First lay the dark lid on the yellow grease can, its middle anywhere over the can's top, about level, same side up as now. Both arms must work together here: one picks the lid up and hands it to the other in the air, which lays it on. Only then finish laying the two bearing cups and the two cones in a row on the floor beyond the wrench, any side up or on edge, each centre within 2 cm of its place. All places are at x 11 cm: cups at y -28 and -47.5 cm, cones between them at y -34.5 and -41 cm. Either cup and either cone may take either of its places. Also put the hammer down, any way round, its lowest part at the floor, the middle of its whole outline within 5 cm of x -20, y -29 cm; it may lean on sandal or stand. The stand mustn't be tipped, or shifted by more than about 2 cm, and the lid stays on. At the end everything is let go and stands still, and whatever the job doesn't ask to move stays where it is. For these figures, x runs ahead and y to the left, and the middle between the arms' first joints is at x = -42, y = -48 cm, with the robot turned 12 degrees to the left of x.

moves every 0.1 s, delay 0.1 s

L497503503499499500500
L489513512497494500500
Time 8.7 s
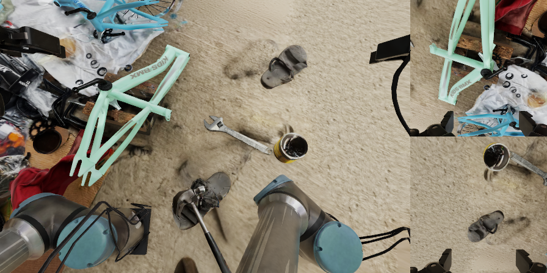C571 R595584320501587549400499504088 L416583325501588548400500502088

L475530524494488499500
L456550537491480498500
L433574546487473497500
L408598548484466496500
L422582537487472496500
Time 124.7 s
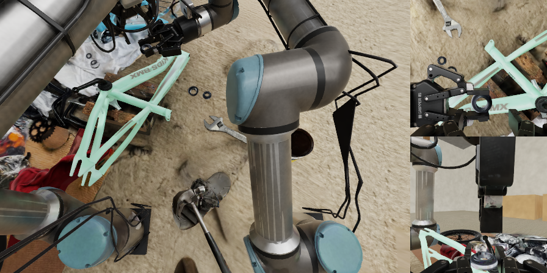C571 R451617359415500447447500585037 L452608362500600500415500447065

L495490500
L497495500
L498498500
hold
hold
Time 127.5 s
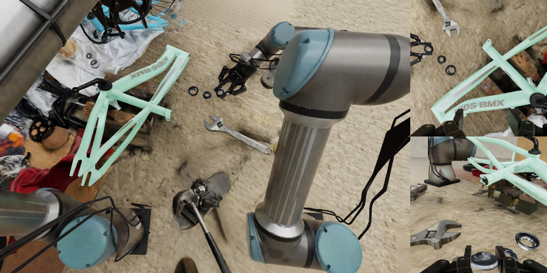C571 R511679358427541445439500580037 L450605362500600500415500447065

R503501500
R502500500
hold
hold
R500504500
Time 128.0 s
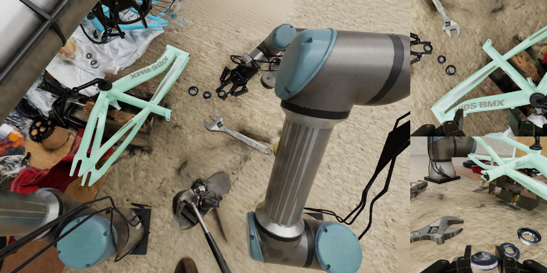C571 R512680358428543446440500580037 L450605362500600500415500447065

R500509500
R500514500
R499518500
R499519499
R499517499
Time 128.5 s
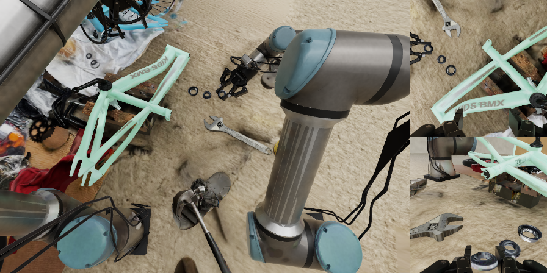C571 R512683358428543446440500580037 L450605362500600500415500447065

R499513499
R499508499
R499505499499499501519
R499503499499499501519
R499502499499499501519
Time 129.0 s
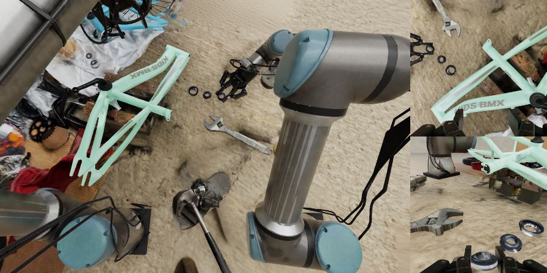C571 R512686358428543446440500580037 L450605362500600500415500447065

R500501500500500500519
R500500500500500500519
R500499500500500500506
R500488500
R500478501
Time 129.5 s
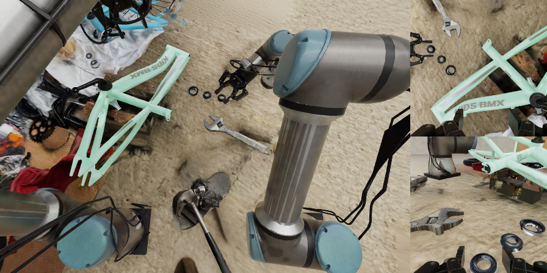C571 R512686358428542445440500580055 L450605362500600500415500447065

R489460502499501502500
R479445504498501504500
R462438506496502507505
R448435508494503510505
R438436510492503512509
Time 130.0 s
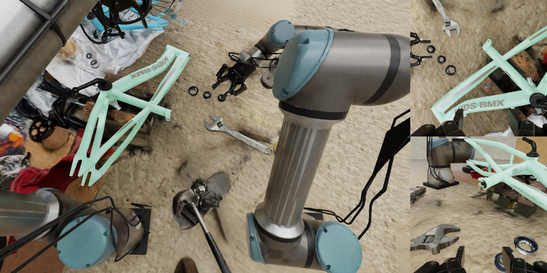C571 R508675358426539445440500580055 L450605362500600500415500447065

R432436511491503513509
R446452509493503511510
R445454508492503511507
R443453508492503511506
R438448509491503512507
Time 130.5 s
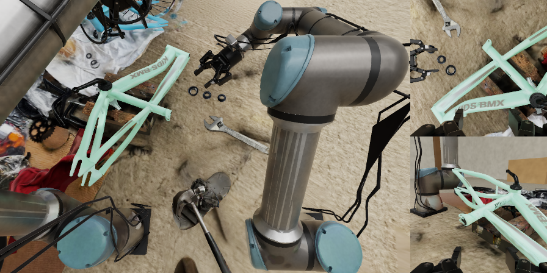C571 R490658361421525444442500582065 L450605362500600500415500447065

R432444510491504513506
R431443511491504513507
R432444511491504513507
R442452509492503511506
R452461507494503510500
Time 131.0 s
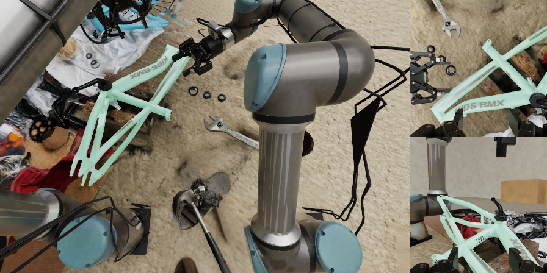C571 R471642364417509445445500584072 L450605362500600500415500447065

R467473505496502507500
R480484503497501504500
R489491502
R495496501
R498498501
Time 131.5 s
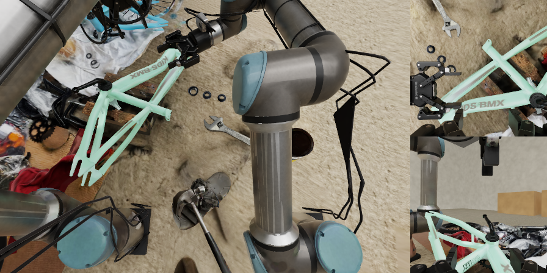C571 R461634365415500447447500585075 L450605362500600500415500447065

hold
hold
hold
L494507505
L477528521
L449560540
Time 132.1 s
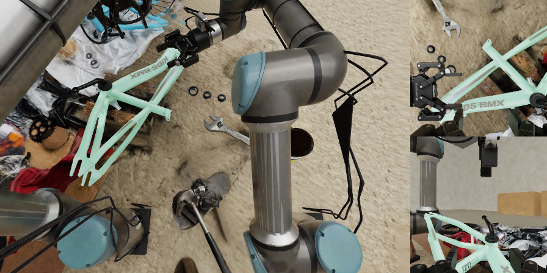C571 R460634365415500447447501585075 L450605363500600500415500447065

L414596556
L423585548
L395609548
L418583532
L392605528
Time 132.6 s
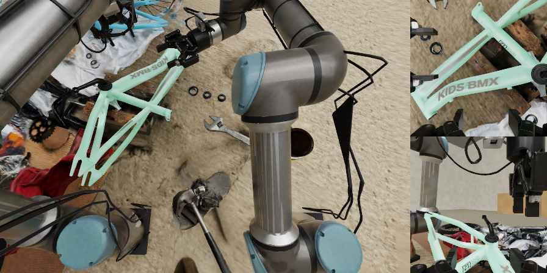C571 R460634366415500447447501585075 L429628376500600500415500447065

L416581517
L393601510
L417577504
L402590495
L426568493
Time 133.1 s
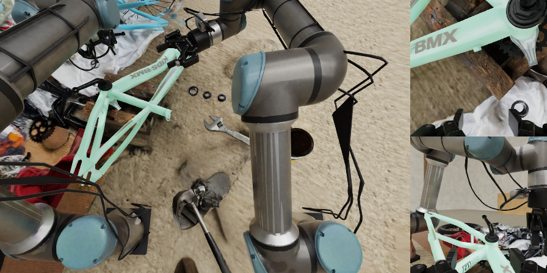C571 R460634365415500447447501585075 L398657382500600500415500447065

L422572487
L435560485
L452545488
L469529491
L483516494
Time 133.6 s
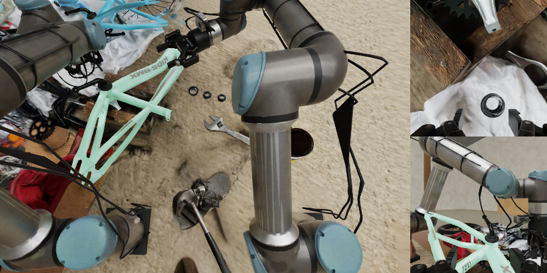C571 R460634365415500447447501585075 L380674379500600500415500447065

L491508496
L495505498
L498502498
L499501499
hold
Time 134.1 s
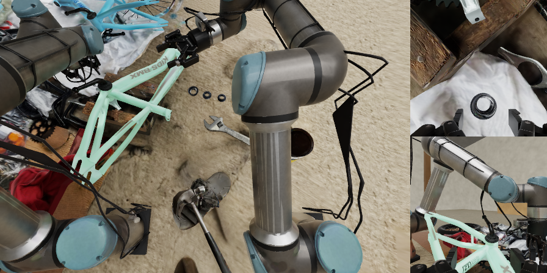C571 R460634365415500447447501585075 L376677378500600500415500447065

hold
L502499501
L502499501
L502499501
hold
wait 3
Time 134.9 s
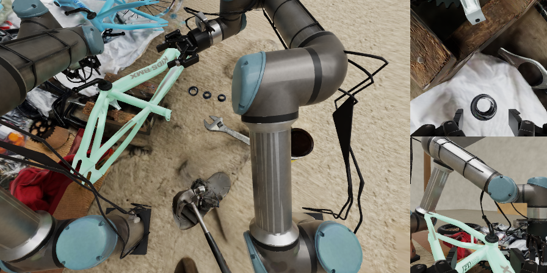C571 R460634365415500447447501585075 L377678378500600500415500447065

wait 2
L499505500
L499511500
L500512500
L500518499
L500521499
L500518499
L500520499
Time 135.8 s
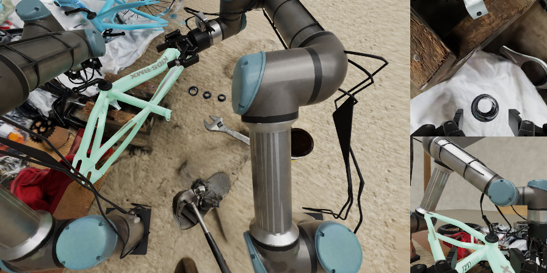C571 R460634365415500447447501585075 L377680379500600500415500447065

L500522499
L500518499
L500516498
L500513498
L500512498
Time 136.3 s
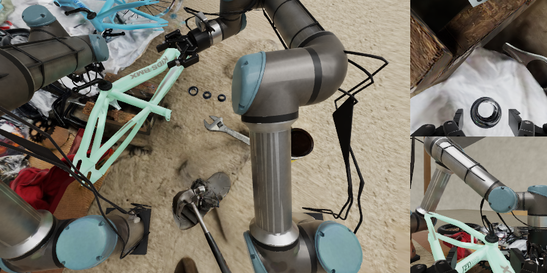C571 R460634365415500447447501585075 L377686379500600500415500447065

L500512498
L500512499
L500512499
L500509499
L500507498
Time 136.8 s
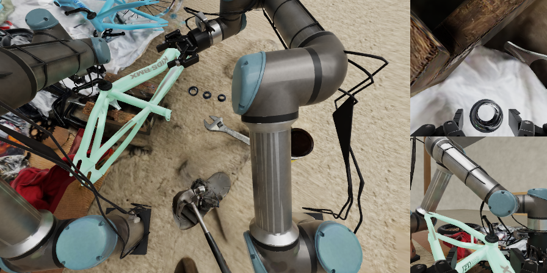C571 R460634365415500447447501585075 L377688379500600500415500447065

L500505498500500500460
L500504498500500500460
L500503498500500500460
L500503498
L500502499499500500460
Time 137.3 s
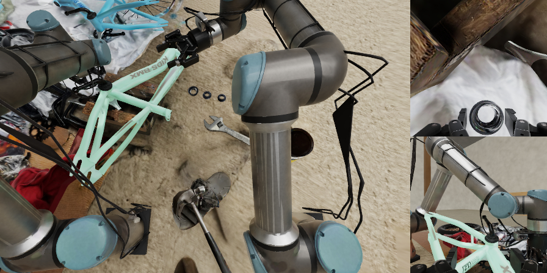C571 R460634365415500447447501585075 L377689379500600500415500447050

L500502499499500500460
L500490499499500500460
L500479499499500500460
L505458498
L509438499
